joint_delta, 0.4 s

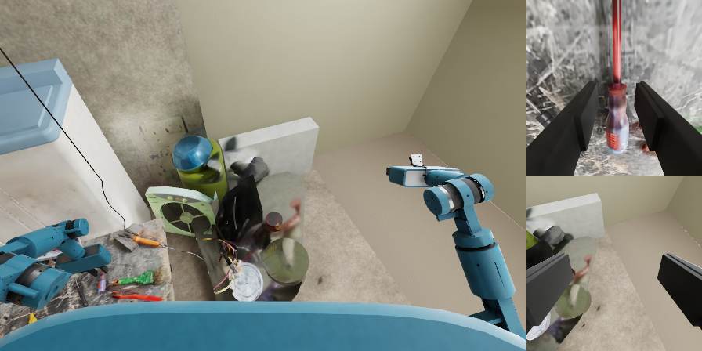R joints 121 -85 72 99 -3 -81 -161, 598 -432 437, 75 -3 -66, -2 -100 2, 72. L joints -119 -72 113 -15 -39 45 -1, 429 657 33, -1 -1 -100, 31 -95 0, 32. Torso joints 215. Base. Camera 62 -2 1027, 66 1 -75, 1 -100 -1

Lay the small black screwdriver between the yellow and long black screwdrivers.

R483500500484493532500500 L500500496497505502499499 T523 B500500500
